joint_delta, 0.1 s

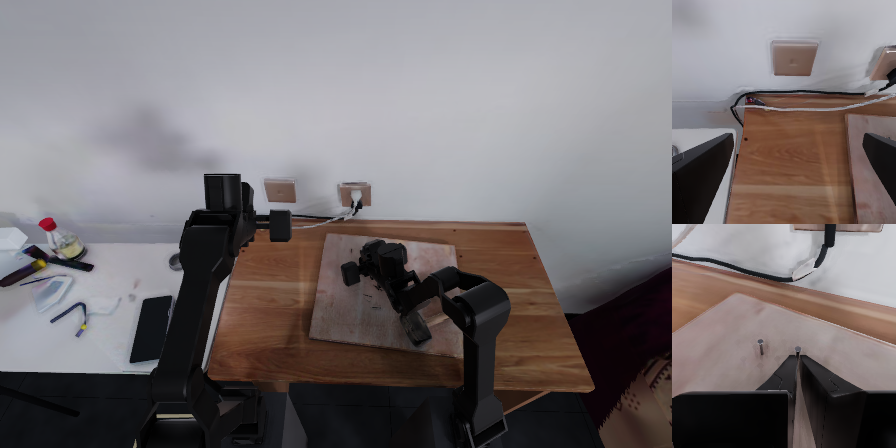R joints 26 116 43 47 1 1, 434 -22 30, 82 38 -43, 42 -91 0, 1. L joints 1 69 73 -45 1 0, 348 235 276, 76 0 -66, 0 -100 0, 86. Camera -118 47 838, 63 1 -77, 2 -100 0

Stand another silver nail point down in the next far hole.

R501502500500501501499
